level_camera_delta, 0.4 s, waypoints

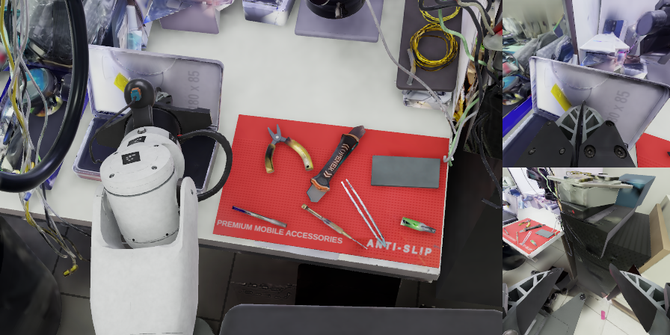R 424 709 209, -26 58 77, 94 -2 34, 82. L -216 780 507, -13 52 85, 99 0 15, 0. Camera 856, -9 89 44, 99 10 0

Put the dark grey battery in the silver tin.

L503502509500500500500
